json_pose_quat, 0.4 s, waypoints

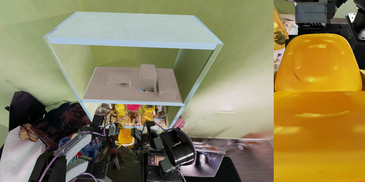R 176 -4 73, -2 95 -30, 100 2 -1, 81. L 175 42 137, 2 -91 -40, -100 -4 2, 88. Camera -105 -44 886, 67 0 -74, 3 -100 3
{"right": {"position": [0.176, -0.004, 0.073], "rotation": [0.427, -0.567, -0.573, -0.411], "gripper": 0.081}, "left": {"position": [0.175, 0.042, 0.137], "rotation": [0.385, 0.606, -0.578, 0.387], "gripper": 0.088}}

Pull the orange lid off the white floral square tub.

{"right": {"position": [0.182, -0.003, 0.075], "rotation": [0.409, -0.584, -0.558, -0.426], "gripper": 0.056}, "left": {"position": [0.173, 0.101, 0.170], "rotation": [0.306, 0.698, -0.471, 0.444], "gripper": 0.066}}
